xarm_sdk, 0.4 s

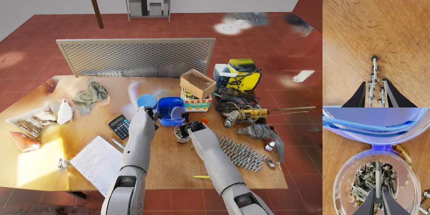R 687 -87 87, 51 17 -84, 31 -95 0, 10. L 655 128 102, 6 -5 -100, -64 -77 0, 25. Base. Camera 157 58 952, 64 0 -77, -1 -100 -1
right.set_servo_cartesian([686.9, -86.9, 87.3, 179.9, -32.4, 18.2])
right.set_gripper_position(99)
left.set_servo_cartesian([655.4, 128.0, 102.1, -179.9, -4.6, -39.6])
left.set_gripper_position(233)
base.move(0.0, 0.0, 0.0)

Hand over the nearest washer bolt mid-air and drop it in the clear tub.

right.set_servo_cartesian([676.8, -92.3, 60.0, 180.0, -31.5, 18.0])
right.set_gripper_position(232)
left.set_gripper_position(242)
base.move(-0.3, 0.0, 0.0)
